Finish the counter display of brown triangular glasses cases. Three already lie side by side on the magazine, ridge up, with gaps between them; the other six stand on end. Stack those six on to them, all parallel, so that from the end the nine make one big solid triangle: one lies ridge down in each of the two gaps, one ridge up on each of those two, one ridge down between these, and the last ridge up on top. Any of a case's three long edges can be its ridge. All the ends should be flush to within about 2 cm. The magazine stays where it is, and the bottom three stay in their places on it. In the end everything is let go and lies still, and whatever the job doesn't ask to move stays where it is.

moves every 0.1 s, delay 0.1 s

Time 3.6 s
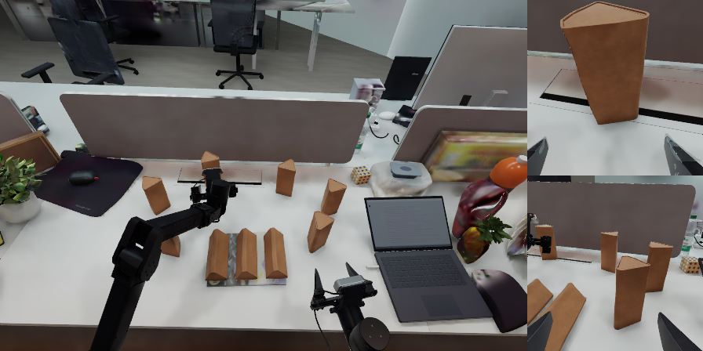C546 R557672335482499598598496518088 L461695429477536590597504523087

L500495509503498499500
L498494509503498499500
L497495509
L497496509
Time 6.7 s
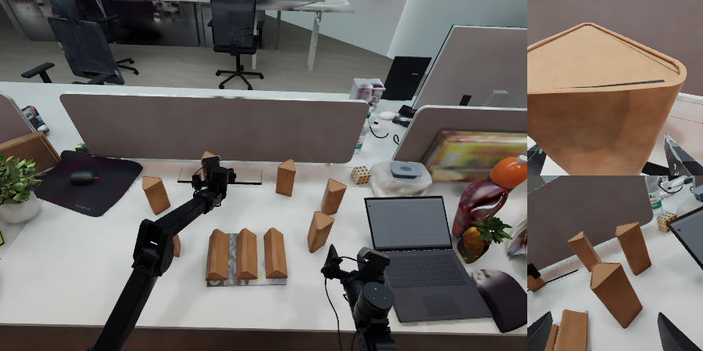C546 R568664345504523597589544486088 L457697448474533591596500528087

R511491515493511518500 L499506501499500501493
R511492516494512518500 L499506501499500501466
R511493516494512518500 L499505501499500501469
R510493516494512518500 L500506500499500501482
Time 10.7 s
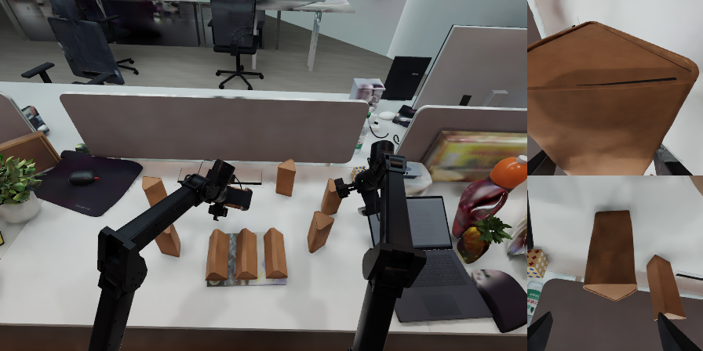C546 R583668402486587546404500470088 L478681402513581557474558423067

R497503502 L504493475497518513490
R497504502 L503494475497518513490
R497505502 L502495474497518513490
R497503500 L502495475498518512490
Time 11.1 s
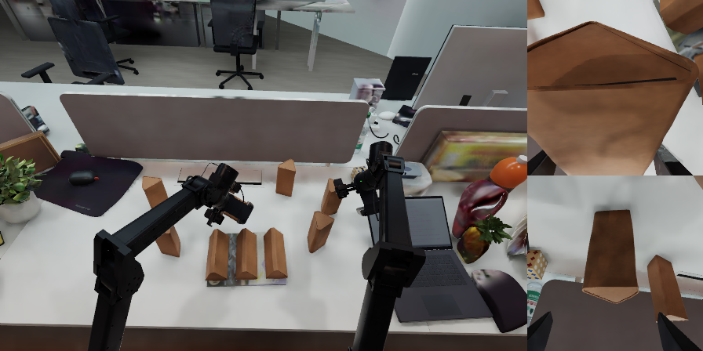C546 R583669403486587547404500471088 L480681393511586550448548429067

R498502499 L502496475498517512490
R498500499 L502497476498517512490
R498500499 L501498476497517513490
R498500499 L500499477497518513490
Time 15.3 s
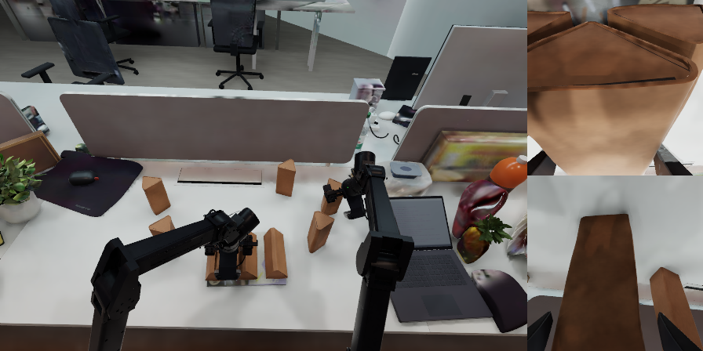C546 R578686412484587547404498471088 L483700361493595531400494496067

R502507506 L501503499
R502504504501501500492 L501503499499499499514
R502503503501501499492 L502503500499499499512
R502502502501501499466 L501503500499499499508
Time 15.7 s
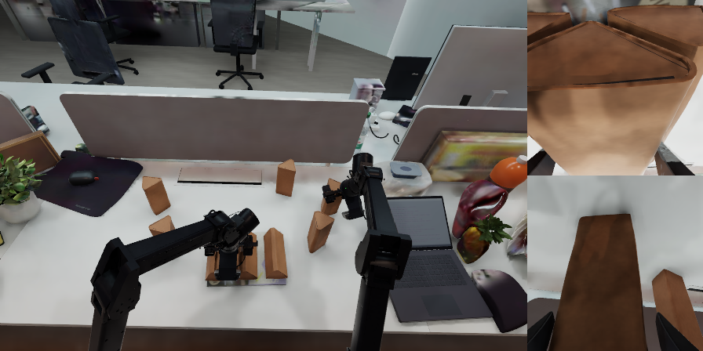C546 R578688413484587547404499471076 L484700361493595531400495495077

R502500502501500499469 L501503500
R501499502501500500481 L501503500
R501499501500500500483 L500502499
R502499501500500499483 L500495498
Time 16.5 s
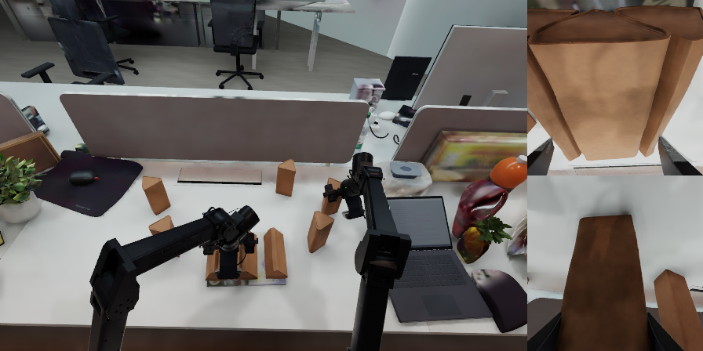C546 R579686413485587547404499472068 L484695361497595530400500492078

R493479496502492492490 L491478503495488485500
R488479494503488488490 L490481502495488484505
R485476495505485486490 L490481501495488483505
R483477495505484484490 L490482501495488482508
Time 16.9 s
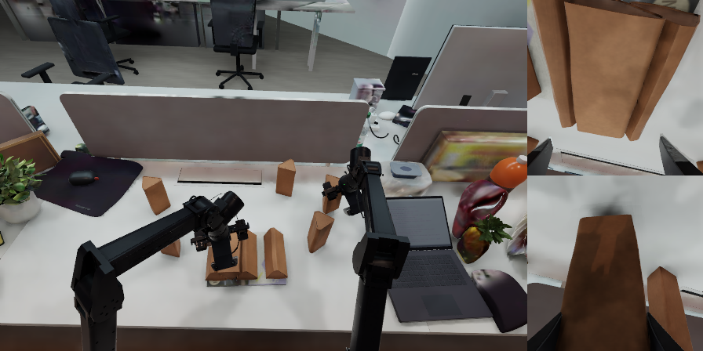C546 R575679412490587548409512460068 L479687363512596525405518475082

R483481494504484484490 L491483502495488482506
R482486493504484484490 L490483502495488482500
R482488494504485484490 L489483503495488481500
R482488496505485484490 L488483503495488481500
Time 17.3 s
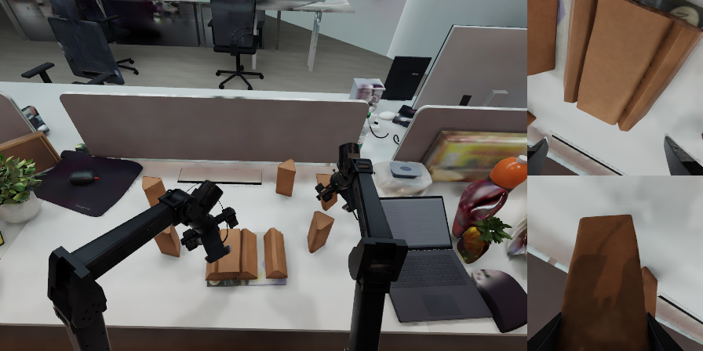C546 R567675410496587550423529443068 L474681364529593522417536458087

R481488496505484484490 L489484503496489481500
R481490495505484484490 L489484502496489481500
R481491495505484484490 L488484502496489481500
R480492495506484484490 L487484502496489481500
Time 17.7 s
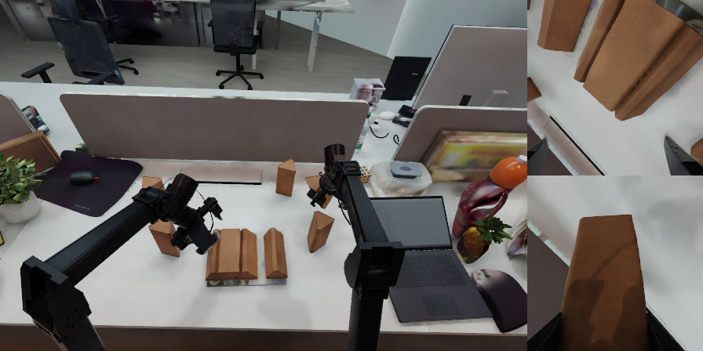C546 R558673407501585553447545429068 L467675366547585524437551441087

R480492494506484484490 L486484503496489481500
R480492493506485484490 L486484502496489480500
R480492493506485484490 L486484502496490480500
R481493491506485483490 L485485501496490480500
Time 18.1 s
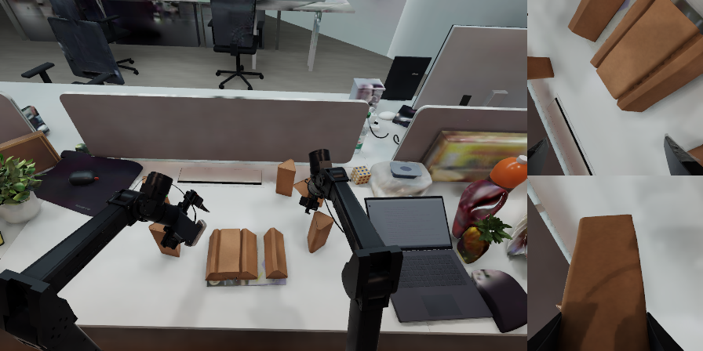C546 R550673403504582557469555423068 L460671367559576527457558431087

R481494490505484483490 L485485501496490480500
R482495489505485484490 L484486500496490480500
R482495488506485484490 L483486500496490480500
R483496487506485484490 L481488499496491480500
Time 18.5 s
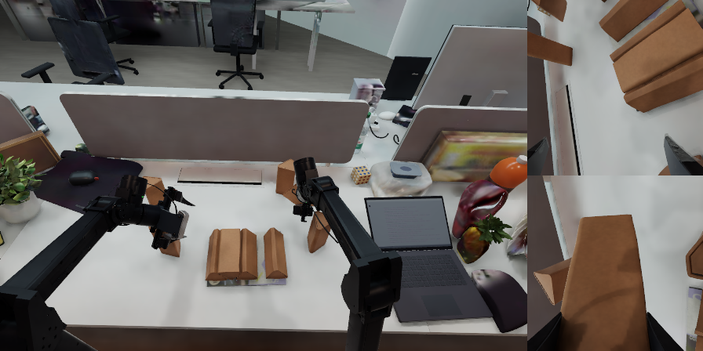C546 R542674397507579560496561421068 L452667368571563533483561422087

R483495487506485484490 L481489498496491480500
R483496486506485484490 L480490497496491480500
R483497485506485483490 L479491496496491480500
R484497484507485483490 L478495495496491480500
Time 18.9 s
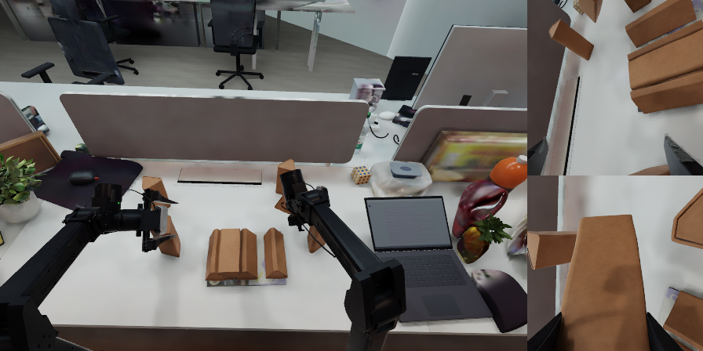C546 R533675389508575566528561426068 L441666367578546542512555417087

R484498484507486484490 L477498493495492480500
R485498484507486484490 L475504491495492480500
R485498484507486484490 L475508490495492481500
R486499484508486485490 L476513489494492482500
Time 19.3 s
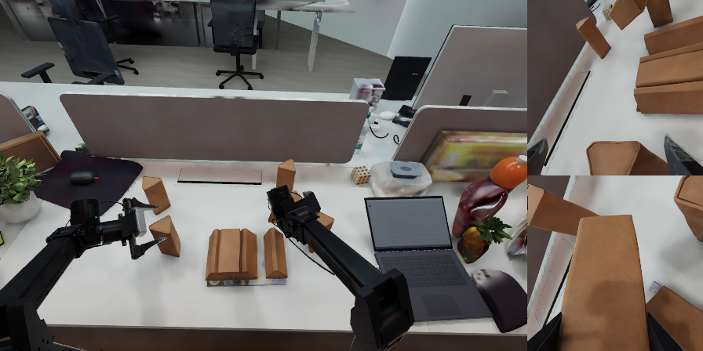C546 R526677381507570571554557438068 L430670364581531550536542416087

R486499484508487486490 L477516489494492483500
R491496491506491490490 L485510492497495488500
R491497491506491489490 L487512492496496489500
R490499486508489487490 L485518490494495487500
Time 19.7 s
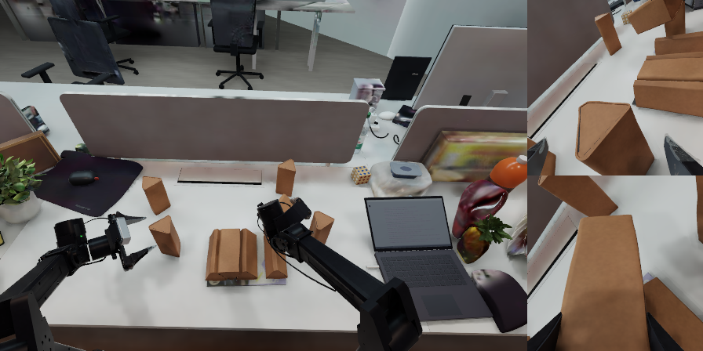C546 R522678376506566575568552448068 L423675361580524555548531418087

R486503481508486485490 L485523489492494486500
R486502481508486485490 L488519491494495488500
R488502482509487485490 L491515493495496490500
R489502482509487485490 L493513493495497491500
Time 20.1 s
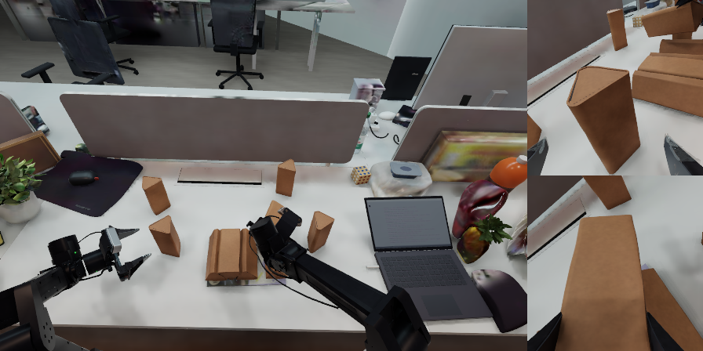C546 R516682367501561579585541467068 L418685357577519561559513421087

R489503482509487485490 L496511494496498492500
R490504482509487485490 L497510495496498492500
R491506483508487485490 L498508497497499493500
R492507485508489486490 L499505497497499495500
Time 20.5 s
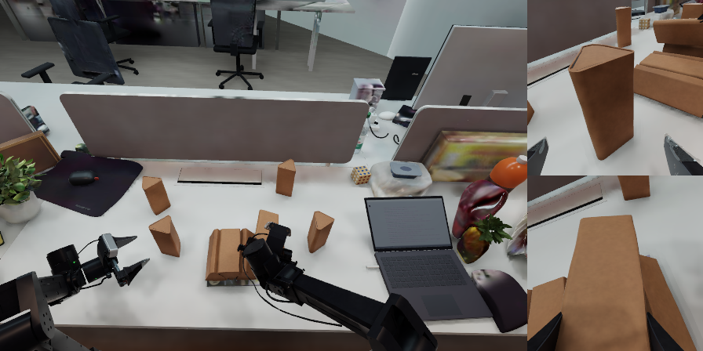C546 R511688357496555583597523490068 L415690356576516563564502423087

R495503491506493490490 L501502497499500496500
R497501494506494491490 L503501500
R499501494506495491490 L504499502
R498503493505495491490 L505499502
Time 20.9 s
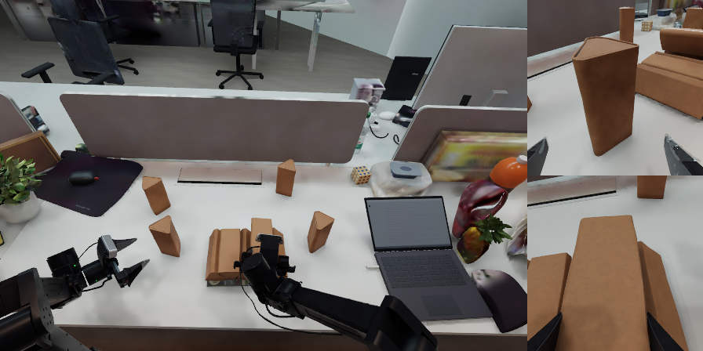C546 R510691354494553585599512500068 L416691356575515564565499424087

R499499496504497494490 L504500501
R500499500504499497490 L503500501
R501502502503501499490 L503500501
R501503502503501500490 L503501501
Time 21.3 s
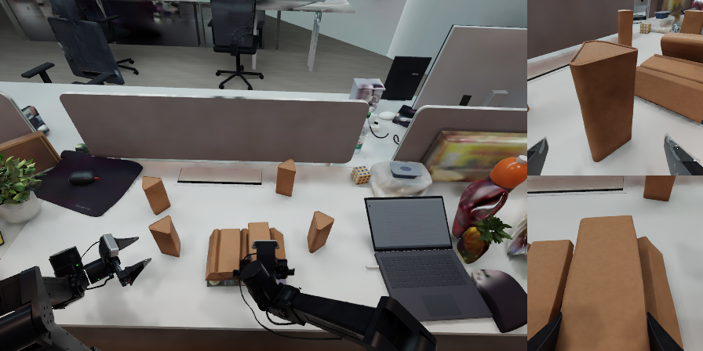C546 R509692352493552585600507505068 L417691357576515563564499423087

R501504502 L503502501
R500504502 L503502502
R500502502 L503501501
R501499502
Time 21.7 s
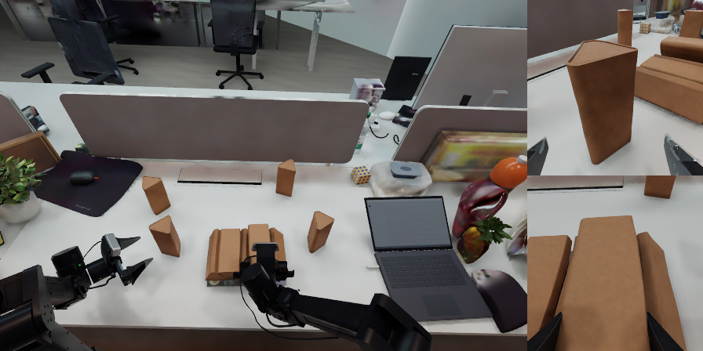C546 R509695352492552585600507505068 L418691357576515563564499423087

R501497503
R501497503
R501497502
R501497502
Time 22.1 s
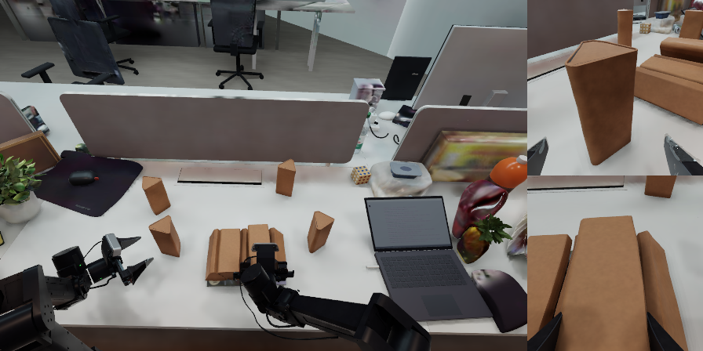C546 R509695352492551586600507505068 L418691357576514563564499423087

R501498502
hold
hold
hold
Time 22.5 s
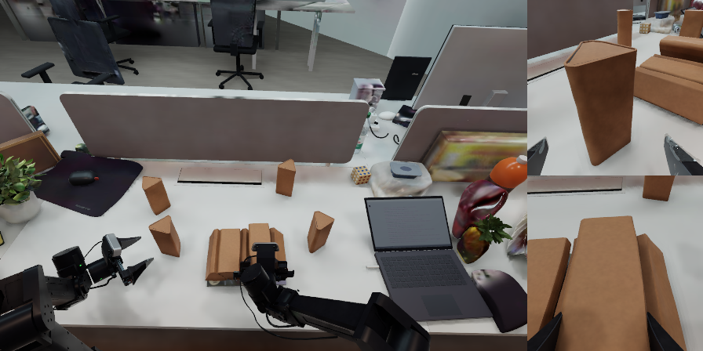C546 R509695353493550586600507504068 L418691357576514563564499423087

hold
R499504502501501500490 L506502506499499502500
R498508503501502500490 L513504512499498503500
R499510503501502500490 L517505517499498502500
R499510502502502501490 L519505520500498502500
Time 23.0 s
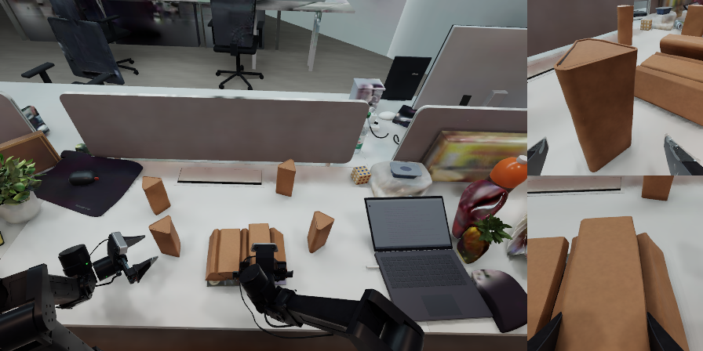C546 R509697353495549587600506503068 L423693361576517563564500423087

R500509501 L519504521
R500507501 L518504521
R500504501 L514502518
R500503501 L511501515
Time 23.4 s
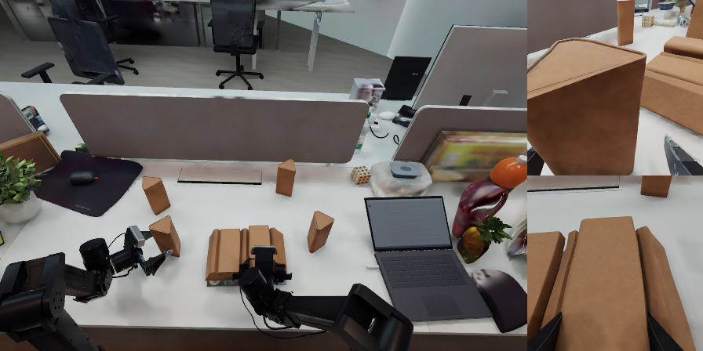C546 R509700354495548588600506502068 L431695367575519563564500423087

L506500511
L503499507
R501501500499500500514 L501499504501499500482
R501501500499500500512 L500499503501499500482
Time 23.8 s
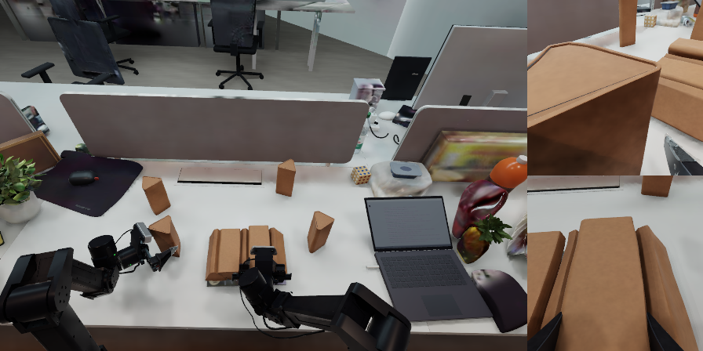C546 R508700354495548588600507502071 L433696370575518564565500424080

R501501500499500500508 L500499502501499500460
L500499502500500500468
L500499501500500500481
L500499501500500500483
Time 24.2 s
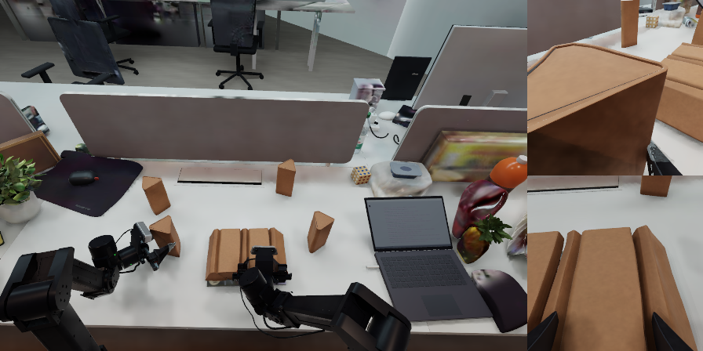C546 R509701354496548588600506501079 L432696370574518565566500425057

R499496495 L500499501500500500483
R499490492 L500500501500500500483
R501482496499500499500 L500493500
R505476502 L500486500
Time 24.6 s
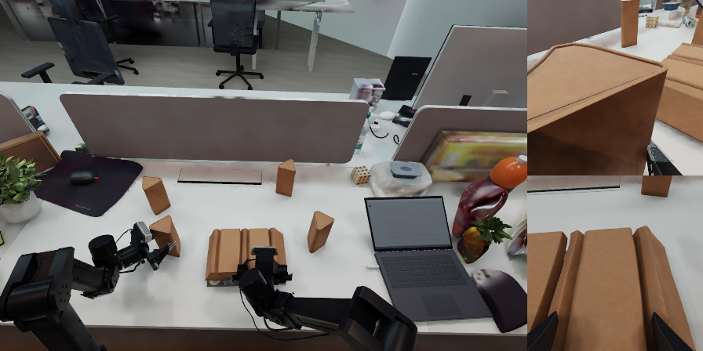C546 R509697352495549587600507502079 L432695370574519565566500425057

R508476515498502497500 L504483500504503504490
R509480524496501496500 L509484501507505507490
R506486521495500496500 L510488500507505507490
R505490522496498497505 L511490499507506508490
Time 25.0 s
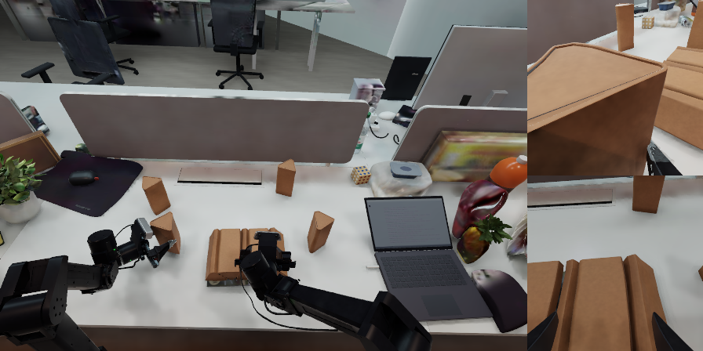C546 R512687361499551586600505498080 L436689370577520561561509421057

R506491528496498497505 L513491499508507510490
R507491530496498497500 L513491500509508510490
R507491530497498497505 L514493499508508510490
R507493531497497497505 L515494499508508510490
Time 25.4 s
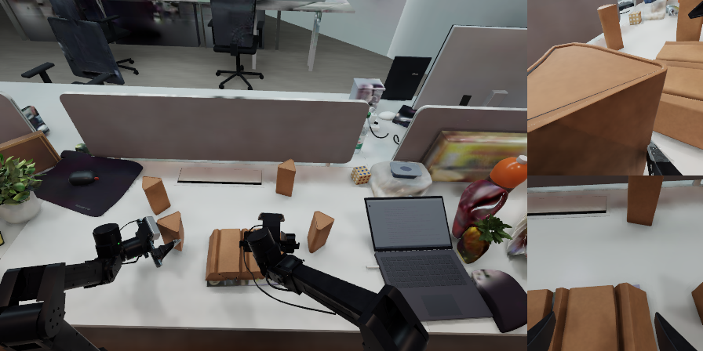C546 R515683372501553585600503497085 L440687370579523556553521417057

R507494532497497498500 L515495499508508510490
R508494532498497498500 L515495499509508510490
R509495533499497498500 L515495499509508511490
R509496532499496498500 L515495499508508510490
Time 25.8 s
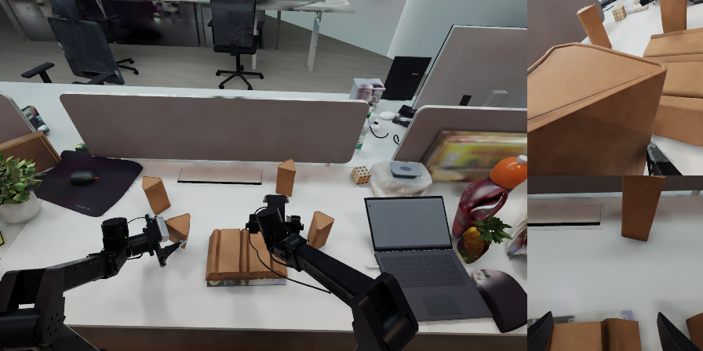C546 R520680385501555583600501498087 L447686369582528550540535415057

R509497532499496499500 L515496498508509510490
R510498533500496499500 L515496498508509511490
R509498531500496499500 L514496498508509510490
R509499531501496499500 L516496497509510512490
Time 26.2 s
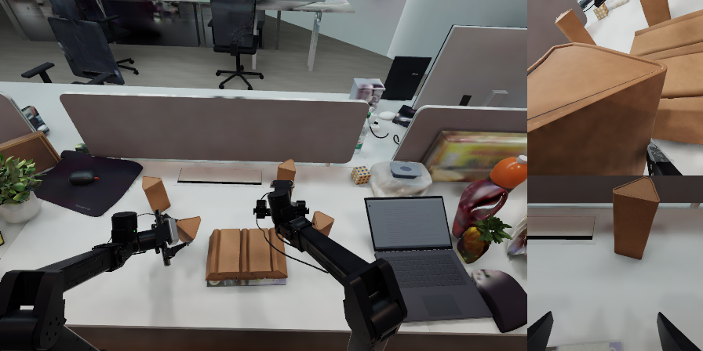C546 R525679398500555583600500500087 L453685369583535544525546415057

R510499533502495499500 L519496497509511513490
R506500522501496499500 L513496497507508509490
R504500519502496500500 L512497497507509509490
R503500521502496500500 L515497497508511512490
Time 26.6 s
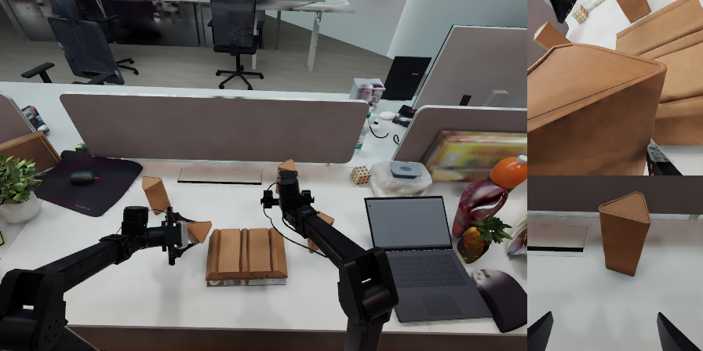C546 R529679407498554584600500503087 L458684368582543537508556417057

R506502523502497500500 L519496496510513514490
R507501521502497500500 L518499495509513515490
R503501518502497500500 L517499495508513515490
R501501516502497501500 L516499495508514515490
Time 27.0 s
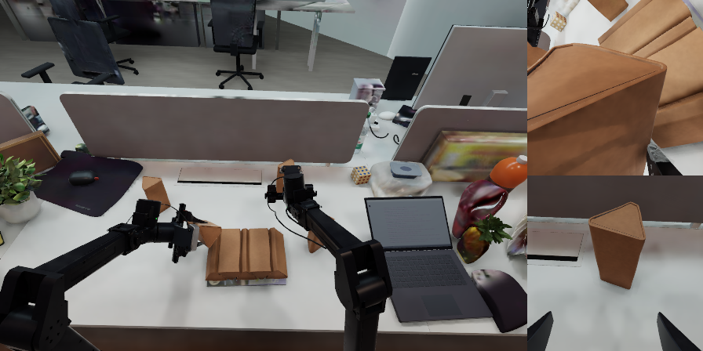C546 R533680415497554584600499504087 L466683367579554529483564425057

R500501514502497501500 L515499494509514515490
R501501512502497500500 L515500494509514515490
R500500510502497500500 L514499494508514514490
R500500509502498500500 L513499494508514514490
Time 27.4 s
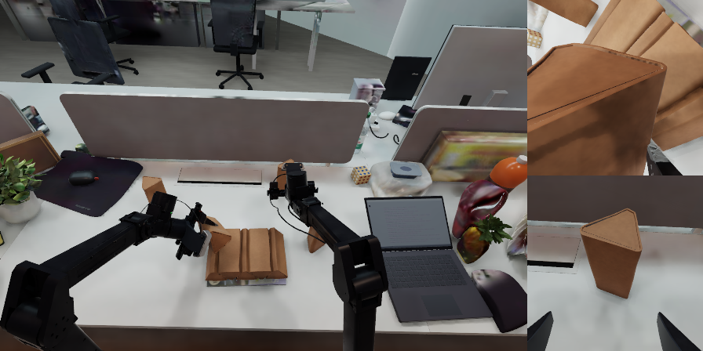C546 R535682419496553585600499505087 L472683365572566522458566438057

R498499509 L512500494508514515490
R498500508 L512500494508515515490
R497500507 L511501494508514514490
R498501507 L510501493508514514490
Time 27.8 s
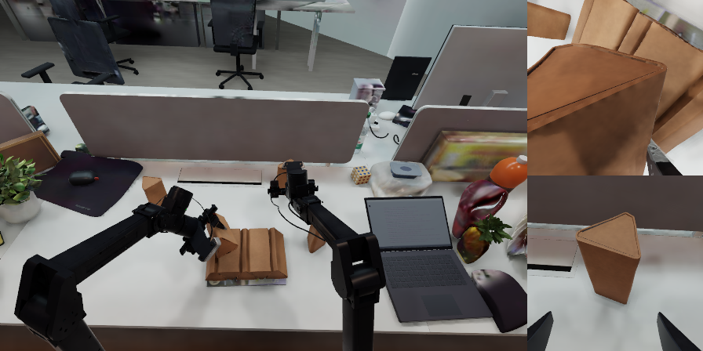C546 R535683421496552585600499505087 L478683362561578517434561457057

R497501507 L509502494508514514490
R497501506 L509502495509515514490
R497500506 L508504495509515514490
R497500507 L507505495509515514490
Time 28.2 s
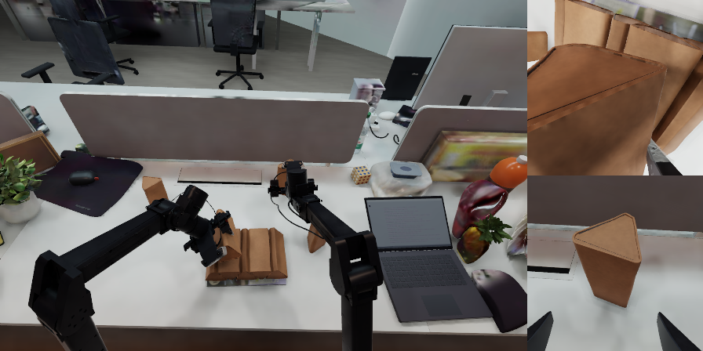C546 R535683423496552585600499505087 L482684361551585516419553475057

R498500505 L506506495509514514490
R497500502 L505507495509514513490
R497499501 L502504497505509508490
R497499501 L500504500502504504490
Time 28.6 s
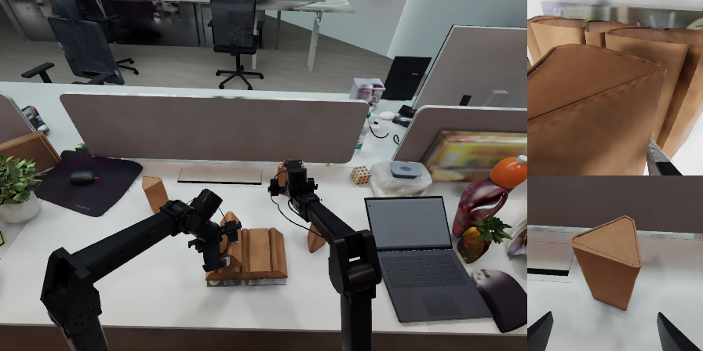C546 R535684424496552585600499505087 L484687359540590517409542494057

R497499501 L499504501
R497499501 L499506501
R498499501 L500507500501501500490
R499499501 L500508500
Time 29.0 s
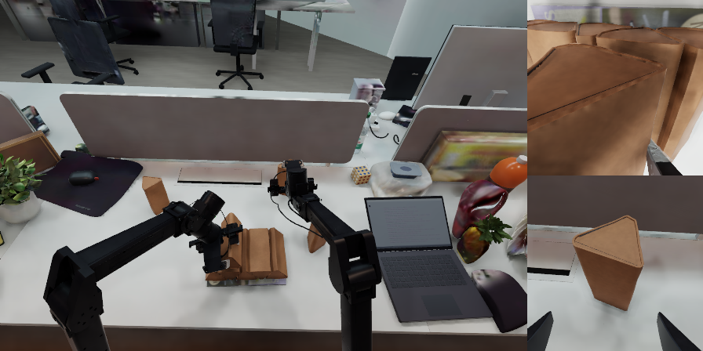C546 R535684424495552585600500506087 L484689359539590517409541495057

L500505501
hold
hold
hold
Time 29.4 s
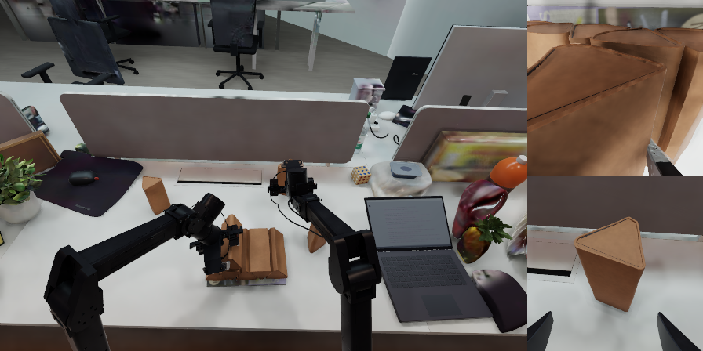C546 R534683424495552585600500507087 L484691359540590517409541496057

hold
R500503509501499500500 L500504501501500499490
R500507517 L500508502502500497490
R500513523 L501509503502500497490
R499515525500499499500 L503506503502500496490
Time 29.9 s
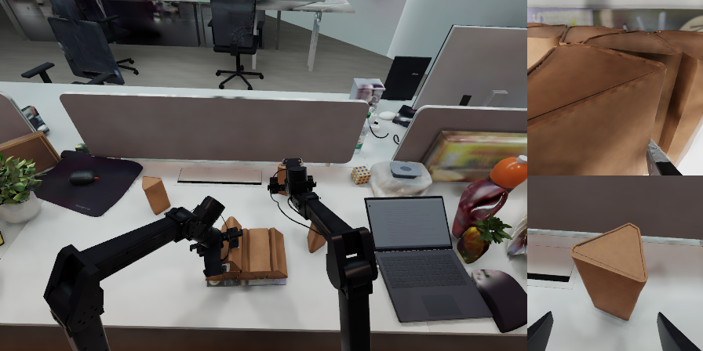C546 R534686430494550586600500507087 L484695359540590518409541496057

R498516524 L503503502501500496490
R497517523 L503503500
R498514518 L502502499
R499511513 L501502499
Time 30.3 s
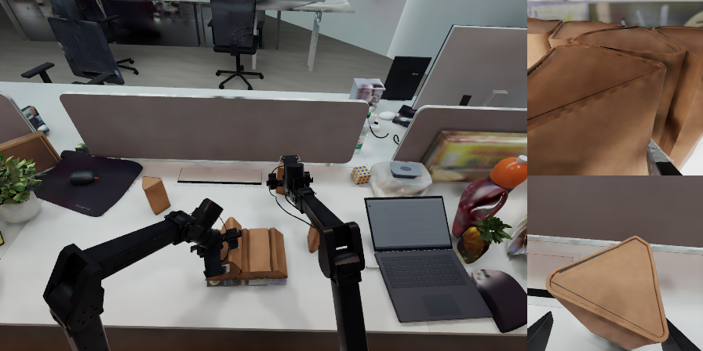C546 R533692440493550586600499508087 L484696360542588519410544496057

R500507508 L501501499
R500505504
R500504501499500500485 L501500499500501500514
R500502500499500500485 L501500499500501500512
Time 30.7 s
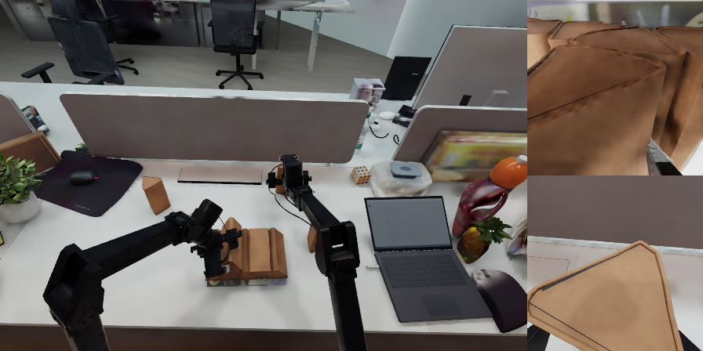C546 R533693442493550586600499508081 L484696360543588519410544496060

R500501500499500500462 L501500499500500500508
R500502499499500500469
R500502499499500500481
R500502499499500500482
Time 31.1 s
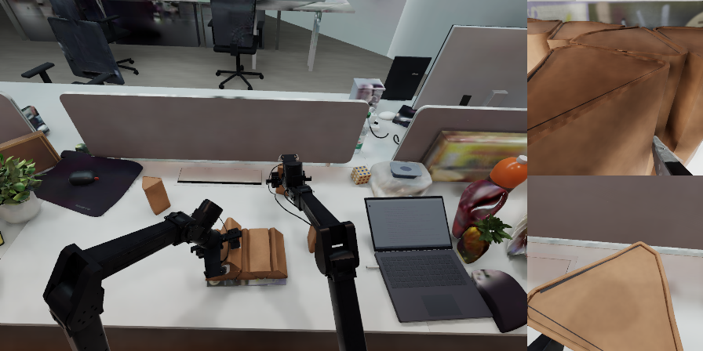C546 R533693443493550586600499508061 L484697360543588519410544497067

R500502499499500500482 L498494498
R500502499499500500482 L495489498
R500495499 L491480496
R500488499 L489473496
